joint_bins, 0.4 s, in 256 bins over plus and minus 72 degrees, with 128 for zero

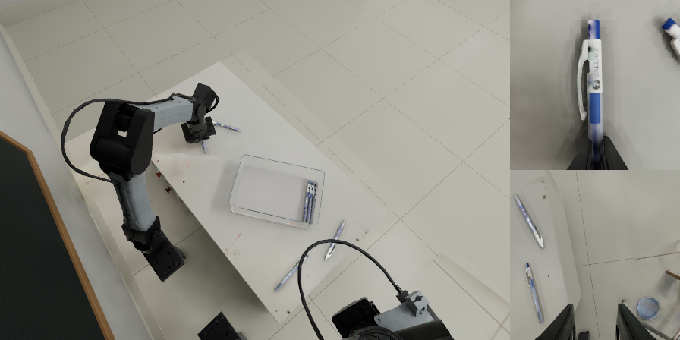R joints -23 73 88 -77 -5 -11, 259 -285 277, 45 -11 -89, -20 -98 2, 28. L joints 28 113 72 -38 -10 -39, 334 398 14, 9 24 -97, 93 -38 -1, 7. Camera 134 -118 809, 29 33 -90, 75 -67 0

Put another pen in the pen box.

128 128 128 128 128 128 74 126 123 135 115 128 126 7
